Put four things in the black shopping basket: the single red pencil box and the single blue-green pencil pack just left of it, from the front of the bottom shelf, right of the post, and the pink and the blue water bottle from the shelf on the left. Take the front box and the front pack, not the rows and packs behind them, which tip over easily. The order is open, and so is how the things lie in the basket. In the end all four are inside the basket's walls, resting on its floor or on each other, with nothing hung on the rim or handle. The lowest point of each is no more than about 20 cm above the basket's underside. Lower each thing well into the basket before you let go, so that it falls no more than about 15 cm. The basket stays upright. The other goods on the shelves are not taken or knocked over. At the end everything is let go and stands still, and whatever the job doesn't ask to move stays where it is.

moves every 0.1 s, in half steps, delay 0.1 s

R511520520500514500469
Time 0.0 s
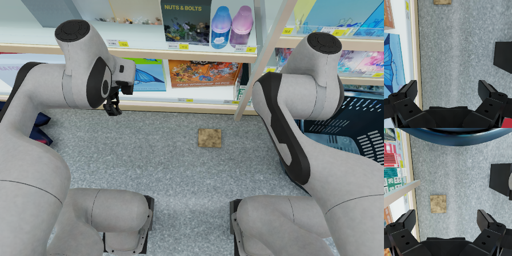C569 R564685330498600500493500400085e560600213 L440682338502600503497503400085e434600217

R521540539500528500469
R520544538500522500471
R517540538501520502480
R516532536501528502489
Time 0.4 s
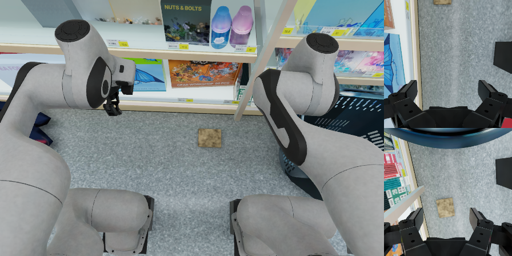C569 R568692337498600501476500403056e559596223 L440682338502600503497503400085e434600217

R525546544501532502500
R524554550500530500500
R521548549503530500500
R522544544501530502500
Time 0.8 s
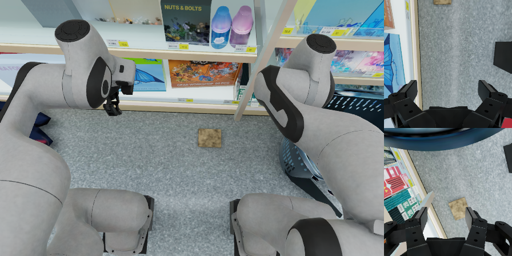C569 R573702346498600502454501411054e559593236 L440682338502600503497503400085e434600217

R522546544503530500500
R523550545502530499500
R520550545503530500500
R523550545503532500500
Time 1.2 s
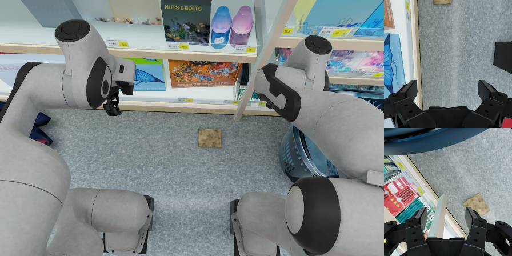C569 R577712355498600505435502424054e561592250 L440682338502600503497503400085e434600217

R525548544504532499500
R522548544504530499500
R522550544504530499500
R523550545504532499500
